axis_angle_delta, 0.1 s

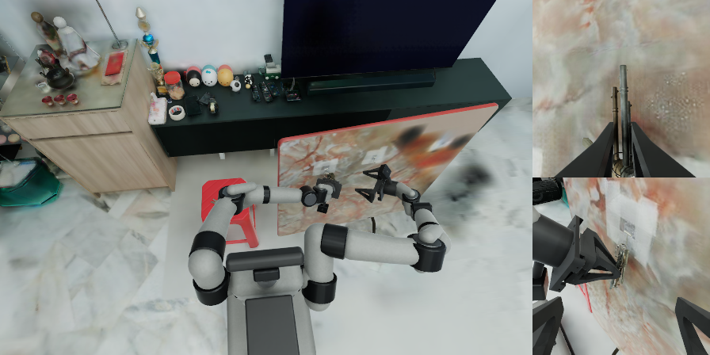R 353 -415 506, 53 76 -37, 82 -57 0, 89. L 411 -311 411, 67 -32 -67, 40 92 -4, 14. Camera -158 6 1463, 51 -4 -86, -8 -100 -1

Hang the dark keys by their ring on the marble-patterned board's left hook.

right position: 0.0 0.0 0.0
left position: 0.0 0.0 -0.3; rotation: -0.97 -0.13 0.22 0.1; gripper: 0.7
